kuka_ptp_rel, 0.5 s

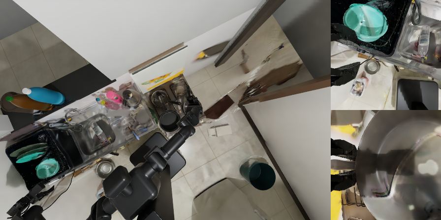R joints -8 -83 83 -51 56 5 -23, 174 -806 -16, 44 -25 -86, 50 87 0, 23. L joints 52 87 69 -103 1 15 -97, 392 513 345, 10 -6 -99, -99 -7 -9, 39. Camera 136 -428 1480, 7 -6 -100, -68 -73 0

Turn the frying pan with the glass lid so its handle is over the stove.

R: PTP_REL {A1 -0.01, A2 0.75, A3 1.29, A4 0.65, A5 8.49, A6 5.33, A7 -5.02}
R: GRIP(0.0)
L: GRIP(39.9)
